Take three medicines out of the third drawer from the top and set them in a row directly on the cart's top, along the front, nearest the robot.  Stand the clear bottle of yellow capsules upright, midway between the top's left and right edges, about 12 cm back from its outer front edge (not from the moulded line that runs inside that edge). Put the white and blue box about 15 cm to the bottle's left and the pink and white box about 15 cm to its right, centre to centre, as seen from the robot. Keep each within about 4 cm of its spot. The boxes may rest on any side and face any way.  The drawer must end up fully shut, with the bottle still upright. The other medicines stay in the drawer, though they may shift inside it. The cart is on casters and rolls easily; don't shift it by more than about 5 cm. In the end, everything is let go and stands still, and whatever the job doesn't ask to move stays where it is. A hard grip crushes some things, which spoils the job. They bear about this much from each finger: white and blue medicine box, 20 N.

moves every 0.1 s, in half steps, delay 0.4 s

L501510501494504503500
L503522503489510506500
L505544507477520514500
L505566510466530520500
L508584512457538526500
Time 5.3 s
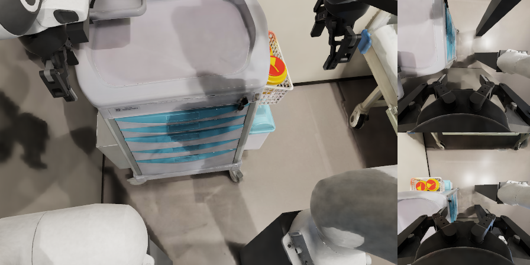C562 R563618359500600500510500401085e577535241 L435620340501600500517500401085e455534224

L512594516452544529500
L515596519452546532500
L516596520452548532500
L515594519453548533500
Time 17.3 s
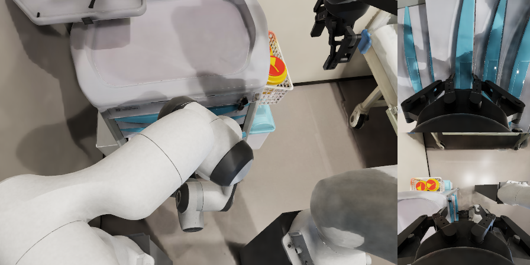C562 R563618359500600500510500401085e577535241 L482766368485519597497402519041e502635314

L518492335503506500490e555528410
L518492335506506500490e555530401
L517492336506506500490
L517492342506506500490
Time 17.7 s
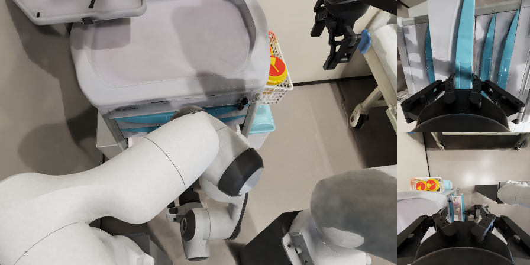C562 R563618359500600500510500401085e577535241 L485767348484521596497402521041e506636310

L514494348506506500490e559522361
L513496371506506500490e558514353
L510496388507506501490
L506496413507506501490
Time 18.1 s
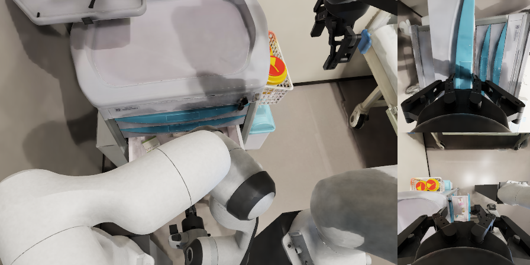C562 R563618359500600500510500401085e577535241 L488767323484522596497402522041e514639297

L503498438507506501490
L498498466507504501531
L495496485507504501531
L494496495507502501531
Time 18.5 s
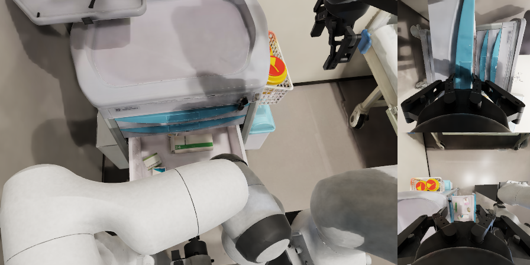C562 R563618359500600500510500401085e577535241 L491767307484522596497402522041e520640283

L493496499507502501525
L492496500507502501514
L489496501507502501500
L487494499507502501500
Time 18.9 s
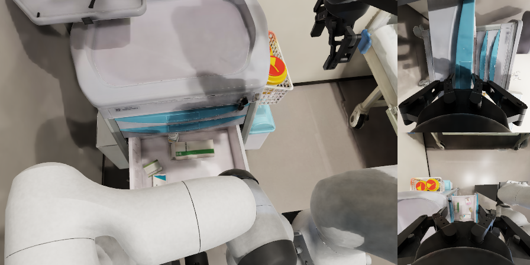C562 R563618359500600500510500401085e577535241 L492767302485522596497403522053e522640275

L487494499507502501500
L487494499507502501500
L487494499507502501500
L487494499507502501500
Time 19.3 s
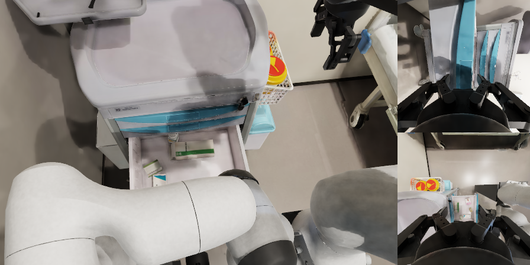C562 R563618359500600500510500401085e577535241 L492767301485522596497403522072e522640275

L487494499507502501500
L489494501507502501500
L492496503506502500500
L496498504
L497498506
L500496506
L500496506
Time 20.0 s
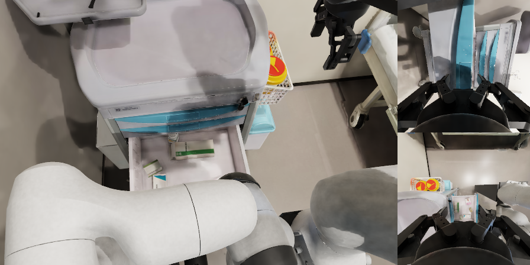C562 R563618359500600500510500401085e577535241 L491767301486521597498402521072e522641273

L499496504
L499496504
L499496504
L499496504
L497498503
L496500502
L494500500
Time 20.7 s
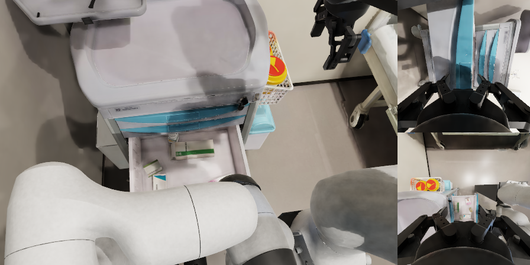C562 R563618359500600500510500401085e577535241 L491767301487520597498402520072e522641273

L494500500
L494500500
L494502500
R491516498500494500500 L494504500
R481532494500490500500 L496508499
R461566489500478500500 L497508486e503504467
R443598483500470500500 L495508473e505504453
R421636477500458500500 L500510459
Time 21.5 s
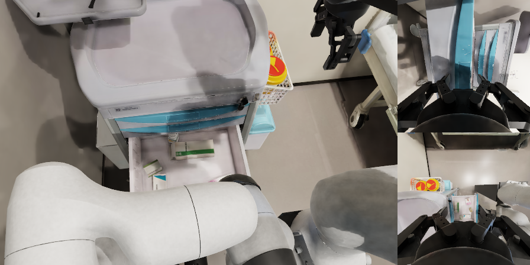C562 R563618359500600500510500401085e578534241 L492766302487519597497402519072e522641272

R407660472497452500500 L505510450
R398674469496448502500 L507510444
R395680467494446500500 L503512438e503502432
R394680468493446502500 L502512429e501502422
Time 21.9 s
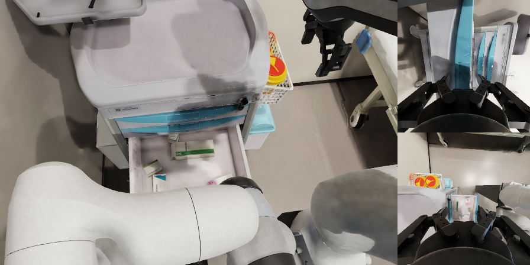C562 R559625358501600501520501402085e579534243 L491766300485518597497402518072e523641270

R395680469493446502500 L506512422
R394680468493446502500 L511512423497504500474
R395682467492448500500 L511514426496502502474e492502422
R396684459492450500500 L506516435497500503460
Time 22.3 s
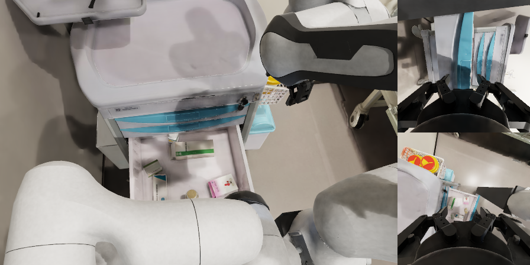C562 R545648354501600503544502410085e579530253 L492766293485518597497402518072e523641262

R396686457493452499500 L506516440496500504461
R396684454493452499500 L506516449496502504460
R395684452493456499500 L504516455495500506467e488502445
R396684448493462499493 L499516469496500507481e489500452
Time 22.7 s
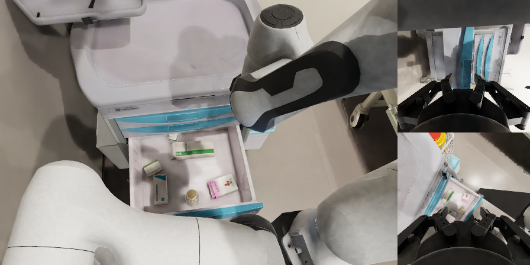C562 R530671349500600503566503425085e569527278 L494766282486518597496402517052e523641251

R400686446496464496493 L499514483496500507493
R401684442498466496493 L505512494496502504500
R401684439498466496500 L506512500496500504500
R410680445500470497500 L506510503496500504500e496490472
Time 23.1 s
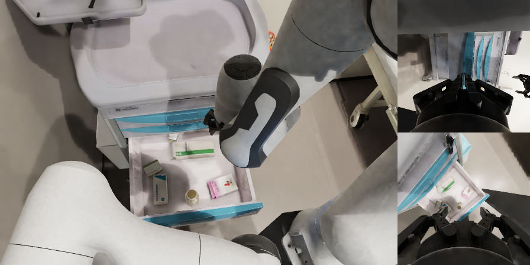C562 R516695341499600502583502444085e551535304 L494766274486518597495402517004e522641243

R420676451501474499500 L506510503496500504499e496488466
R441672470501482499500 L510508501496502504499
R458668483503488500500 L514504497496504504499
R476660497 L515502492493502505499
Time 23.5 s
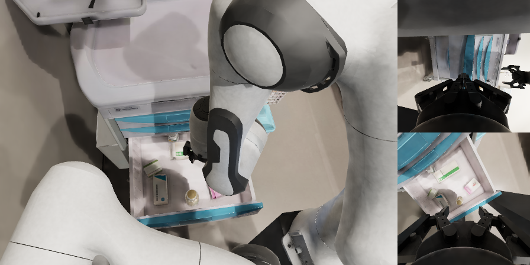C562 R500721329500600499593500462078e523556315 L493767273486517597495402517001e520641238

R486652506 L514502494493502505499e499480469
R493626510 L514502497493500505499e497478468
R495602512 L517498496495502506499
R493566510 L521496495496504504499
